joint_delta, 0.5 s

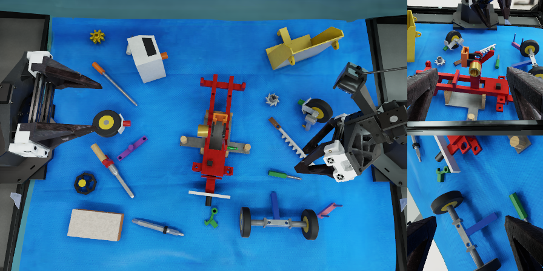R joints 7 -33 57 16 22 41, -58 -171 152, -19 67 -72, 61 -49 -62, 63. L joints 0 -54 70 -1 -11 -2, 1 186 263, 1 -100 -6, -100 -1 5, 63. Camera -136 20 657, 23 -1 -97, 1 -100 1

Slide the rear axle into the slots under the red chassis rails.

R491613425551603605500
